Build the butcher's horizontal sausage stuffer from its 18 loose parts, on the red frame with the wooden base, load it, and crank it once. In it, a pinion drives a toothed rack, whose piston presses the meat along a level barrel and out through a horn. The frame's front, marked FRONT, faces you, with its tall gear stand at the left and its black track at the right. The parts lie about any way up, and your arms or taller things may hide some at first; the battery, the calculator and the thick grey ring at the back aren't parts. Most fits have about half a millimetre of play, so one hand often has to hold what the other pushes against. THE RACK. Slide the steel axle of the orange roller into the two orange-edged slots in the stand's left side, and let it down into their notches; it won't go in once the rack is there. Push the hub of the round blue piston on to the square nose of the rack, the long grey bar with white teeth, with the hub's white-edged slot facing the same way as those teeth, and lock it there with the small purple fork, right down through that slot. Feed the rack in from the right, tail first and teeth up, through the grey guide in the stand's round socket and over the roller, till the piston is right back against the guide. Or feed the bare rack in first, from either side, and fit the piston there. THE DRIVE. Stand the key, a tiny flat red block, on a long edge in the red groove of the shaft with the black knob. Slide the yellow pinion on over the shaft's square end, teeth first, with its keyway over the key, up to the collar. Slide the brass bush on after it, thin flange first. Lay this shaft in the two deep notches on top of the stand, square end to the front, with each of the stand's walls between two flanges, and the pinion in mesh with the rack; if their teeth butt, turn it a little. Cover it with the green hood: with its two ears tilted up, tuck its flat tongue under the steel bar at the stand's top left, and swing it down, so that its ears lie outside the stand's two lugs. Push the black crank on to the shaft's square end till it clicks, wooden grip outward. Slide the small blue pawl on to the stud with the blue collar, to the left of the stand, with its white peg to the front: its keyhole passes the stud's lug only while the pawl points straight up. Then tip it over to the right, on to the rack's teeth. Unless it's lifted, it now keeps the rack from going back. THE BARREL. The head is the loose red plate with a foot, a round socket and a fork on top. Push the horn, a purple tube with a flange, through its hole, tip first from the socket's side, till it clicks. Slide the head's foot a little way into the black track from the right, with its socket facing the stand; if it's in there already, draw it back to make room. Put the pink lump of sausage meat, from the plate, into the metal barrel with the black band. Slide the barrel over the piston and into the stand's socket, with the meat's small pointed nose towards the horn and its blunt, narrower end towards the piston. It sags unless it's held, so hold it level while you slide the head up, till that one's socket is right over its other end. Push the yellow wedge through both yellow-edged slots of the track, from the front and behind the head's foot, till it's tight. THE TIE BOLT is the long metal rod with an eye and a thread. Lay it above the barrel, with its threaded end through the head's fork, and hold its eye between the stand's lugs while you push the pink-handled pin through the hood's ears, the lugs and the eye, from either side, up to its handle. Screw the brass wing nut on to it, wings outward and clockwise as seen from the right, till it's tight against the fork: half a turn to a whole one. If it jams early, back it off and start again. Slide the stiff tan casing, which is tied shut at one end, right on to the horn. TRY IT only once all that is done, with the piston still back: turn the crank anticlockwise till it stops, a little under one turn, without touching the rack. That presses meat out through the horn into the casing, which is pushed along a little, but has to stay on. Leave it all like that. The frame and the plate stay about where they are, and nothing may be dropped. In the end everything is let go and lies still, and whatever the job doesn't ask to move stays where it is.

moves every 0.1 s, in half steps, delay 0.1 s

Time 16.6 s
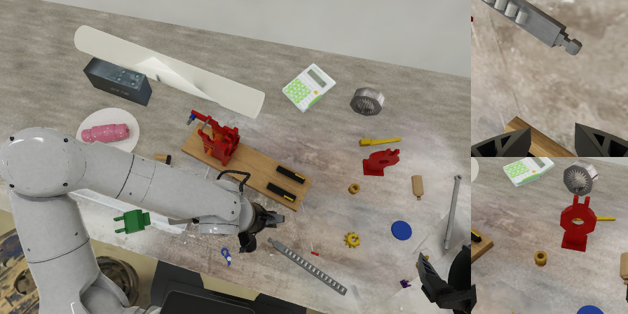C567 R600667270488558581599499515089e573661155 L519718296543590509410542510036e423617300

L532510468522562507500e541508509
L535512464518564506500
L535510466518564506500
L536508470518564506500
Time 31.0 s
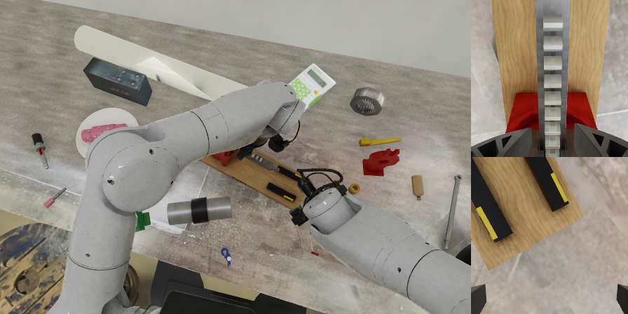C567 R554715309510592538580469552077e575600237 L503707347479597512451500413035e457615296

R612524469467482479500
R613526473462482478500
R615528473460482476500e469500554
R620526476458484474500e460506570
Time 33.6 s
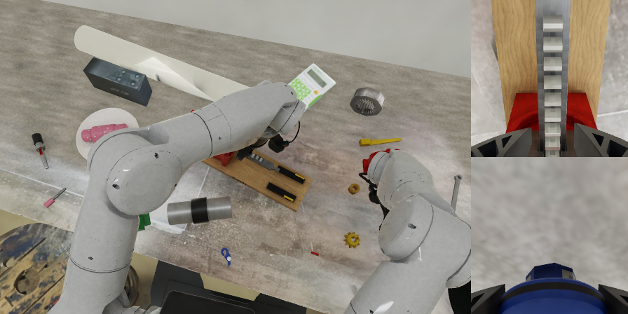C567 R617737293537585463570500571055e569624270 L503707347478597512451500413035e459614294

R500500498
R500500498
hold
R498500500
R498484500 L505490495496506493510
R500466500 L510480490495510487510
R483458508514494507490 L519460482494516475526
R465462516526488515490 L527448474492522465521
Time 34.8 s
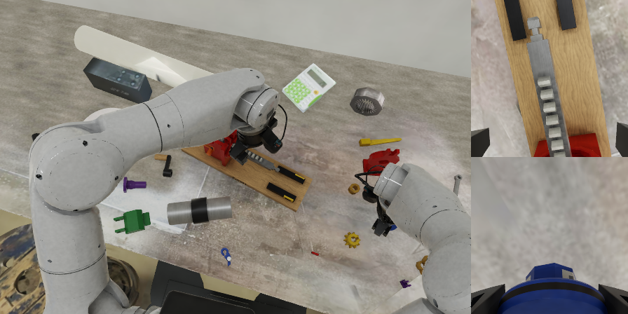C567 R606729299528596494560487579055e574608252 L510695340510599506435511425084e440607294

R397492537554460523490 L522448477495518466500e428514509
R398490539554460521490 L513464485495512479500e451518511
R396488539554460521490 L506488490495506489500
R394488540556460521490
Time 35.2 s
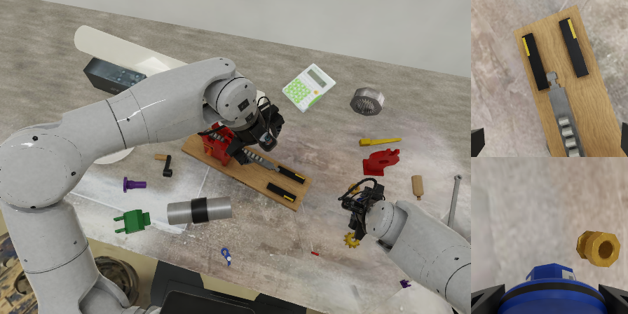C567 R583726310504590544536458583056e585607232 L515685335534594499429525434089e426609295

R394488540555460519490
R394486540555460517490
R392486538555462517490
R390484538555464519490e552598515
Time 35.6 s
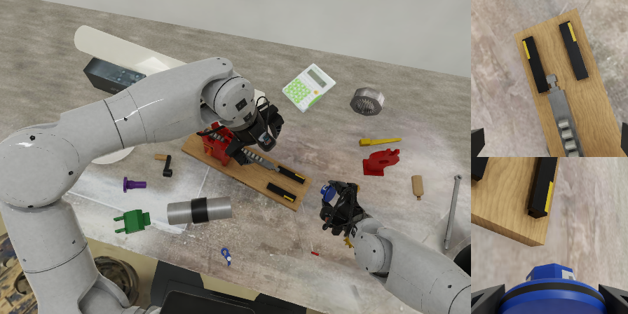C567 R564722319480567572520431570056e592615228 L515685334535594498429525434089e426609295

R396480537554468521490e544606525
R406476537552472521490
R430484528536480515490
R452492517523488511490
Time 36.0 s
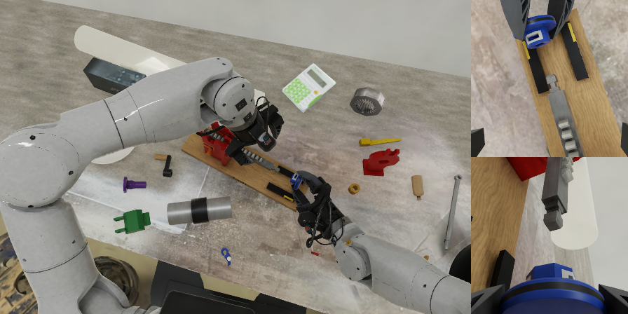C567 R541717327452527583517410539056e601635235 L515685334535594498429525434089e425609295

R475494509513494505490
R492502502
hold
hold
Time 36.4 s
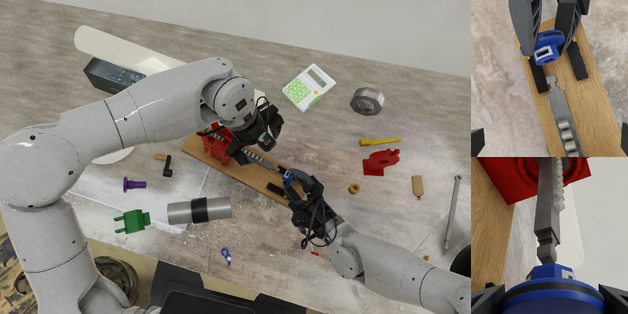C567 R536716329448519583519408533056e600640239 L515685334535594498429525434089e425609295

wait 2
R495500505
R492504508502500502490
R490506510505498503490
R490508510
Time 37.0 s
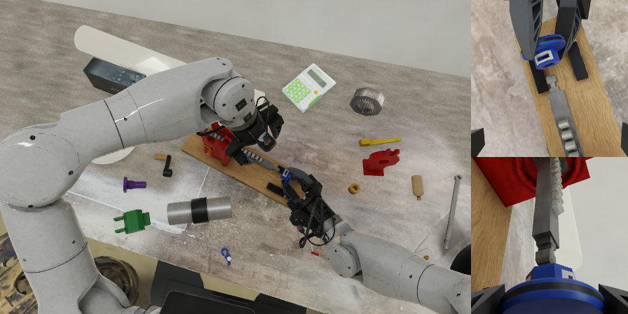C567 R535717330448517583520407531056e600641241 L515685334535594498429525434089e425609295

R493504506
R496500501
hold
hold
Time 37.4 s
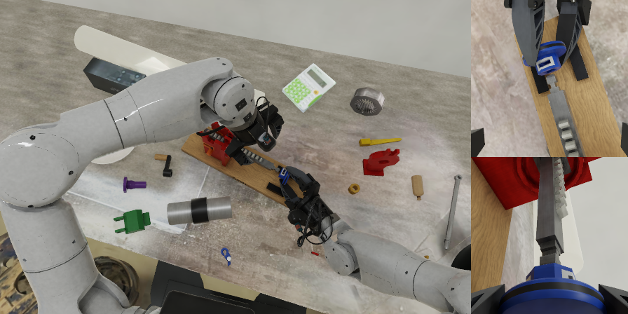C567 R534717331447516583520407531056e599642243 L515685334535594498429525434089e425609295

R500500500502500500490
R500502502504500499490
hold
hold
R495498503
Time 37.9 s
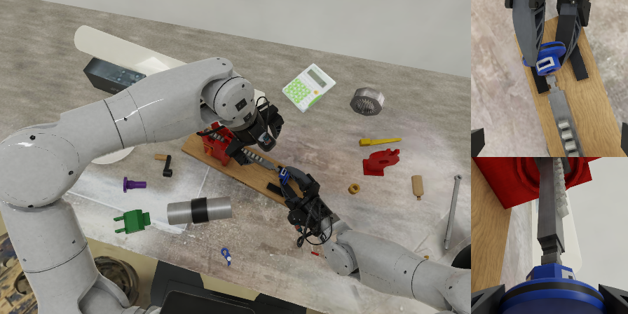C567 R534718331447515583520406529056e599642244 L515685334535594498429525434089e425609295

R491498504
R489500505
R489500505
R493500504
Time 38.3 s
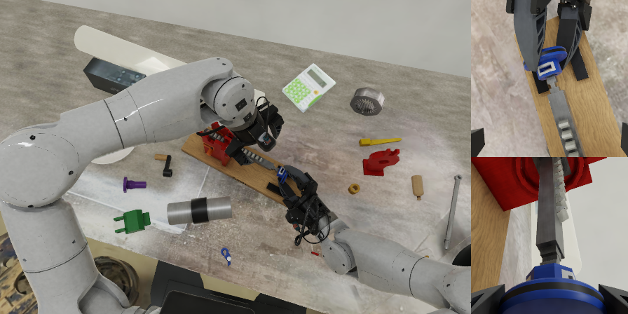C567 R533717332447515584519406529056e599643245 L515685334535594498429525434089e425609295

hold
hold
hold
R495500503
R489500506
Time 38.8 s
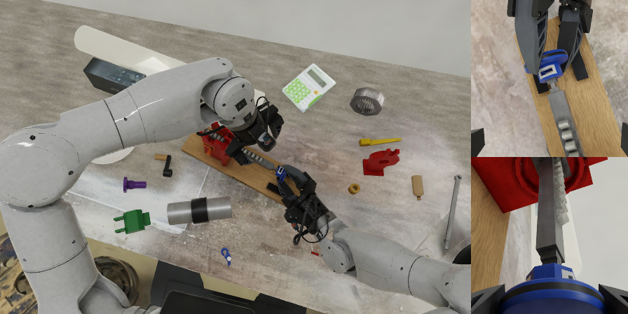C567 R532717332447515584519406529056e598643246 L515685334535594498429525434089e425609295

R483500506
R477498505
R477498505
R479500505e485494524
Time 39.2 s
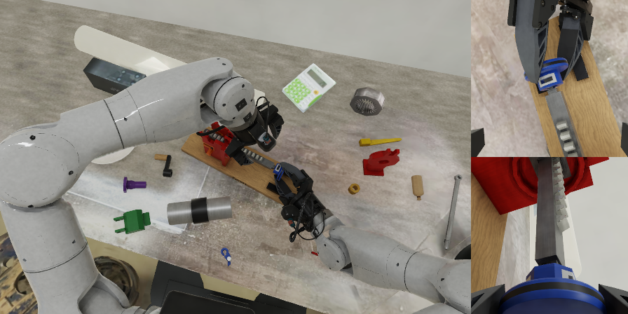C567 R530717334448515584519406529056e597643248 L515685334535594498429525434089e425609295

R486500503e488492519
R487500499
R489498496
R491498496
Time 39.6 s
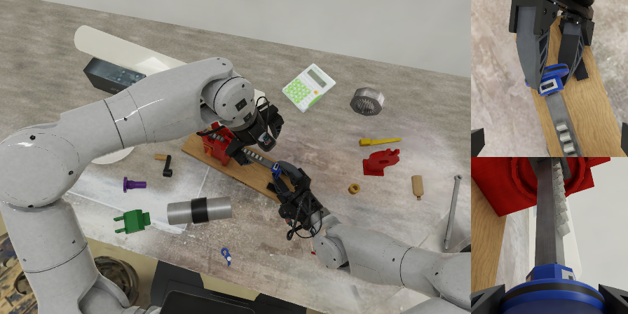C567 R529717335448515584520406528055e596642251 L515685334535594498429525434089e425609295

R491500496
R491500496
R491500496
R493500495
R493500495
R493500495
R493500495
R493500495
R493500495
R493500495
R493500497
R494500499500494502490
R493500504498492502490
R495500503
R494498501
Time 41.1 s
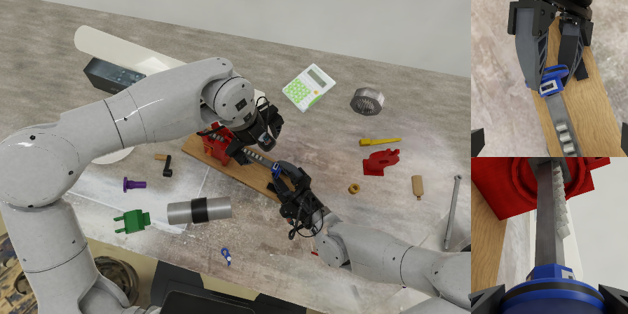C567 R529718335446515583520406529055e596642251 L515685334535594498429525434089e425609295

R494498501
R494498501
R494498501
R494498501
R494498501
R494498501
R494498501
R494498501
R494498501
R494498501
R494498501
R495494495500498498490
R494488491497498497490
R489490496
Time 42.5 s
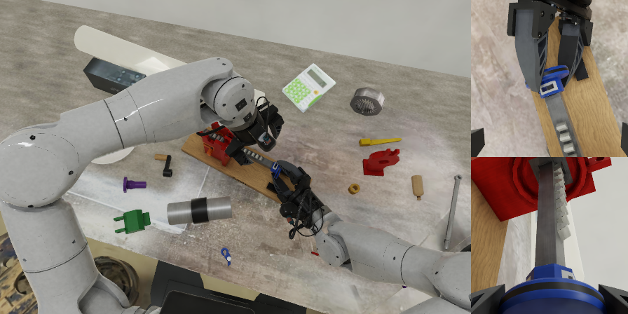C567 R528717335445516582518406530055e596641251 L515685334535594498429525434089e425609295

R486496503
R485498507
R485498507
R491498506
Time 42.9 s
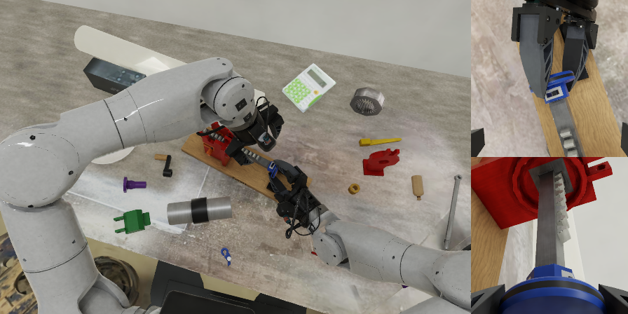C567 R526716336445517582518407531055e595640251 L515685334535594498429525434089e425609295

Re493494508
hold
hold
hold
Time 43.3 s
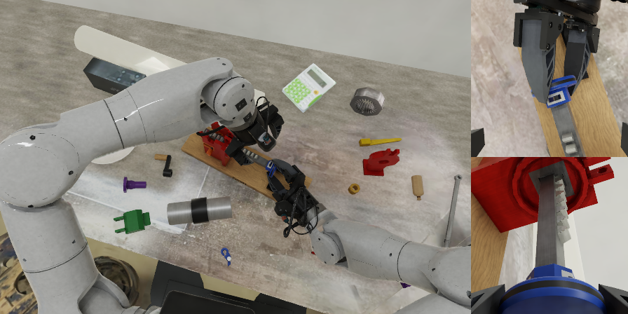C567 R525716336445517582518407531055e594640253 L515685334535594498429525434089e425609295

hold
hold
R493498506
R486498509
R475500516
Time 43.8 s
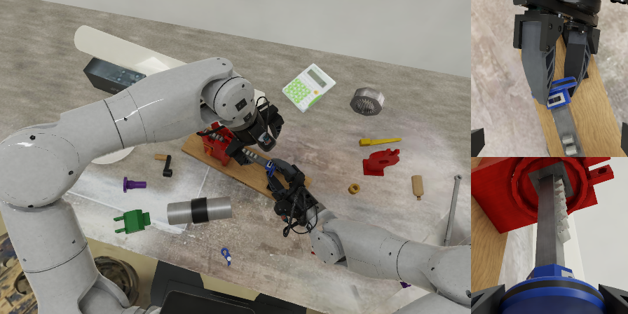C567 R524716337445517582518407531055e593640254 L515685334535594498429525434090e425609295

R469500519
R471500517
R476500513e475494528
R487500507e482492520
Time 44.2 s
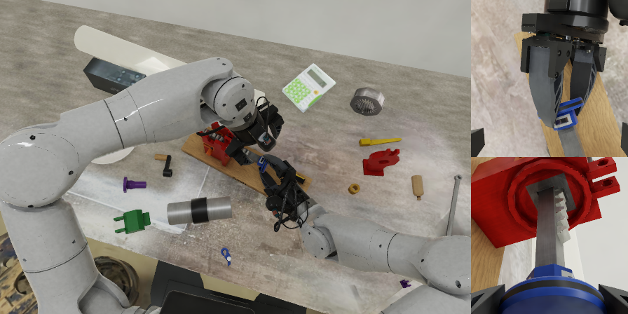C567 R518716340445517582518407531055e591641258 L515685334535594498429525434090e425609295

R495500503
hold
hold
hold
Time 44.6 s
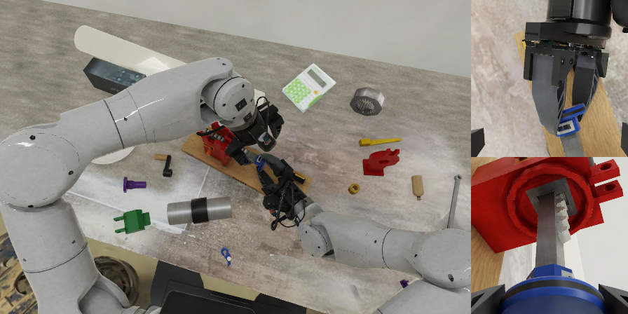C567 R517716340445517582518407531055e589640260 L515685334535594498429525434090e425609295

hold
R489500506
R476500513
R465500520
R460500523
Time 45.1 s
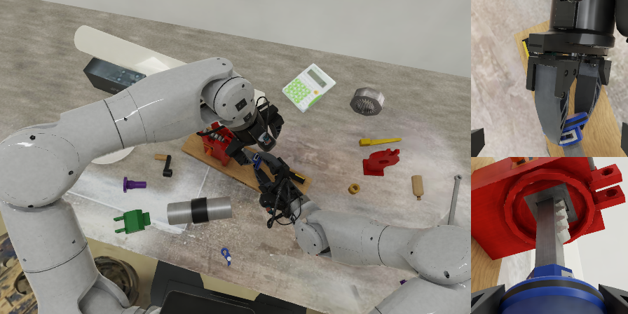C567 R514716342445517582518407531055e587640263 L515685334535594498429525434090e425609295

R462500521e463494537
R467500517e461490535
R482500510
R495500503
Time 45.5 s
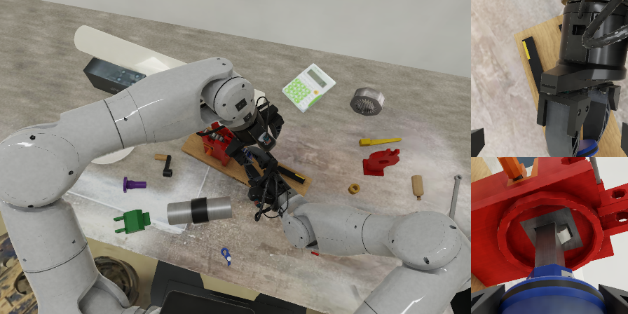C567 R507716346445517582518407531055e581640268 L515685334535594498429525434090e425609295

hold
hold
hold
R500500500500500500516
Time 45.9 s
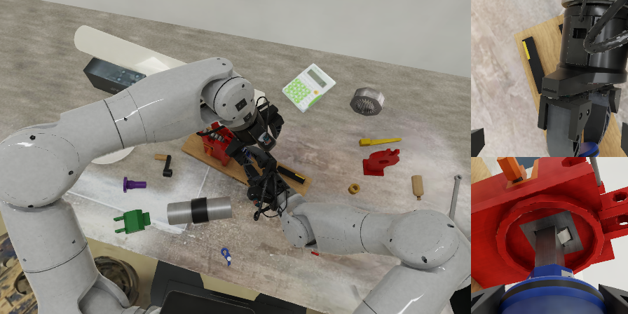C567 R507716346445517582518407531055e580640269 L515685334535594498429525434090e425609295

R500500500500500500516
R500500500500500500514
hold
hold
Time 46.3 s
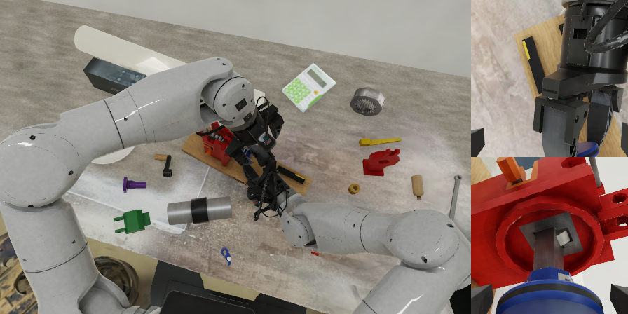C567 R507716346445517582518407531070e581640269 L515685334535594498429525434090e425609295

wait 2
R511498485
R520496471
R538490457493498497500
R548484447489496496500
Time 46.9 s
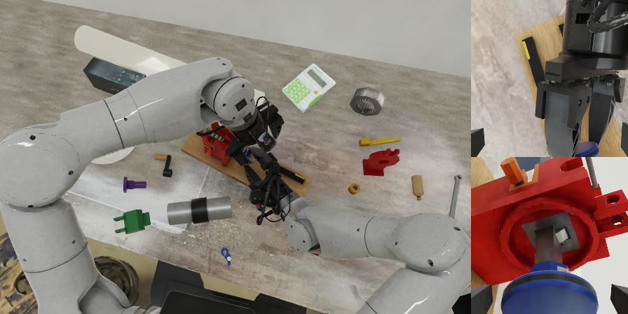C567 R509715342444517581517407532071e583637265 L515685334535594498429525434090e425609295

R571480441478492493492e530420422
R588482436469488488492e523402401
R603478439471490482489
R605486436473492479493
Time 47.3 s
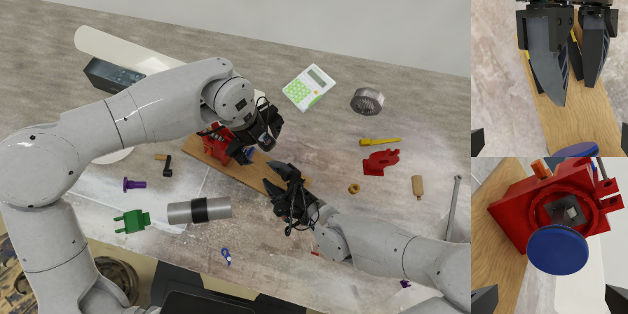C567 R523712329439535572508413549062e588622250 L515685334535594498429525434090e425609295

R605490436475492479492
R605494438477492478495
R607496438478494476492
R607498436480494474494
